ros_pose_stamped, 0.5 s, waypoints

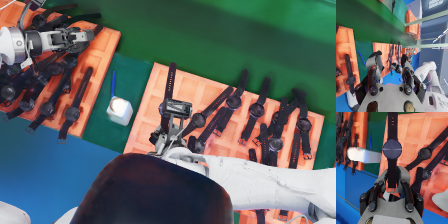R 335 58 121, 50 37 -78, 20 -93 -31, 20. L 453 296 294, 58 -67 -47, 0 -57 82, 49. Camera 146 -20 1218, 21 7 -97, 33 -94 0
right_pose: {position: {x: 0.3349, y: 0.0575, z: 0.1209}, orientation: {x: -0.942, y: -0.053, z: -0.276, w: 0.182}}
right_gripper: {position: 0.0199}
left_pose: {position: {x: 0.4535, y: 0.2963, z: 0.2939}, orientation: {x: 0.845, y: 0.139, z: 0.269, w: 0.442}}
left_gripper: {position: 0.0493}

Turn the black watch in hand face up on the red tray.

right_pose: {position: {x: 0.3107, y: 0.0885, z: 0.0537}, orientation: {x: -0.961, y: -0.098, z: -0.258, w: 0.026}}
right_gripper: {position: 0.0000}
left_pose: {position: {x: 0.4530, y: 0.2959, z: 0.2932}, orientation: {x: 0.846, y: 0.138, z: 0.268, w: 0.440}}
left_gripper: {position: 0.0505}
